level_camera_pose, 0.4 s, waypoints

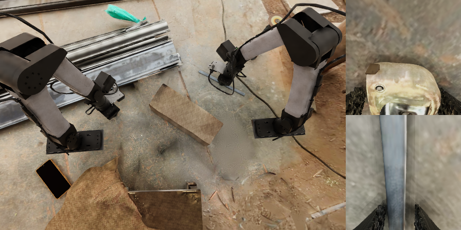R 293 815 383, 1 100 -1, 52 0 85, 30. L -272 814 222, 0 100 -3, 76 -2 -65, 69. Camera 828, 4 97 24, 100 -4 0
R573704346501600499552500585030 L432704305500600497576498435069

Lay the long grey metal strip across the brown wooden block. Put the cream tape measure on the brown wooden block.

R573704346500600499552501586000 L432702305500600499576499435011
